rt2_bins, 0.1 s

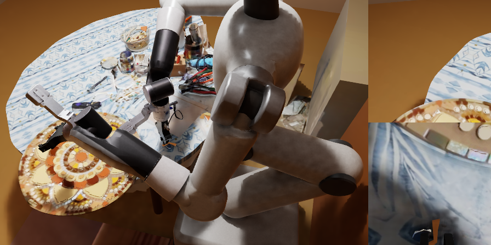R 257 43 37, 0 0 -100, 69 -73 0, 15. L 563 227 184, 79 -11 -60, -14 -99 -1, 69. Camera 15 655 924, 17 -62 -77, -97 -26 0

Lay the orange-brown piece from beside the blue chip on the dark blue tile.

0 130 130 125 128 128 128 203 128 128 128 128 128 128 0
